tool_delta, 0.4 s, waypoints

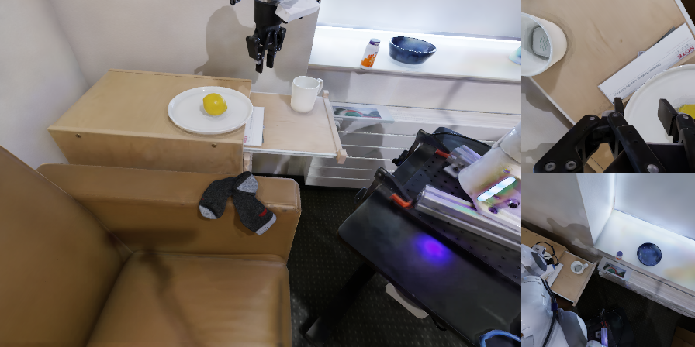R 29 311 729, -1 100 1, -66 0 -75, 44. Camera 417, 4 72 69, 100 -5 0

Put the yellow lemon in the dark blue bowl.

R434629531500502485499
